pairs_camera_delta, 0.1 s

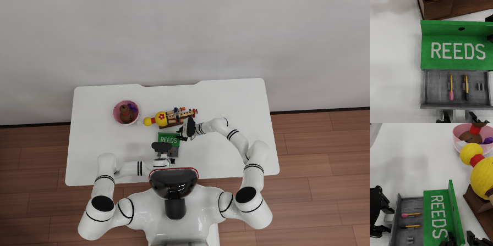R -34 64 1282, -61 18 77, 6 -96 27, 24. L -97 207 1277, 1 7 100, 100 6 -2, 35. Camera 1300, 0 -30 -95

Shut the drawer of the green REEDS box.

R: position x=-1 y=-1 z=+0 rotation rx=-0.4 ry=-0.5 rz=+0.0 grip=-16 | L: position x=-1 y=-1 z=+0 rotation rx=+0.0 ry=+0.0 rz=+0.1 grip=-35
